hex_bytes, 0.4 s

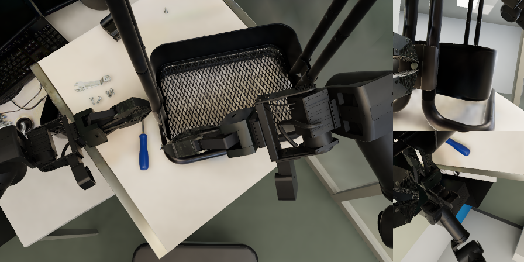R -50 565 143, -88 48 -5, -37 -72 -59, 8. L -114 705 275, 91 4 42, 2 99 -13, 12. Camera 806, 0 96 29, 100 0 0

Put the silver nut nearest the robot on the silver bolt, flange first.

6AA6DF74E7C57EE457FFF800800800800800800FFF
